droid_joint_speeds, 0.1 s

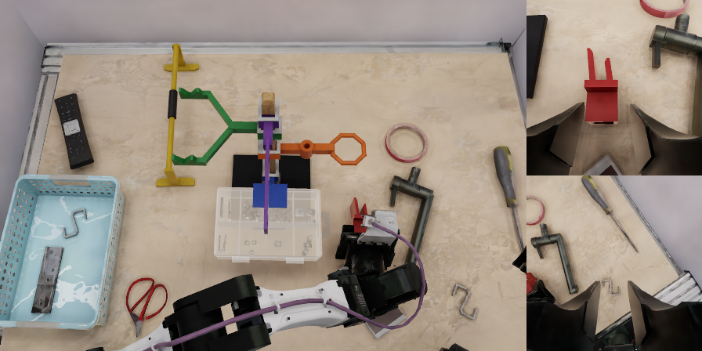R joints -28 45 64 -60 3 3, 178 -409 258, 62 -41 -67, -55 -84 0, 34. L joints -74 139 97 -3 -62 -41, 284 -180 35, 94 -7 -34, -8 -100 -1, 52. Camera -7 1 983, 40 2 -92, 0 -100 -2

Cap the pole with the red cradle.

[0.00, 0.00, 0.00, 0.01, 0.00, 0.00, 0.61, 0.00, 0.00, 0.00, 0.00, 0.00, 0.00, 0.41]
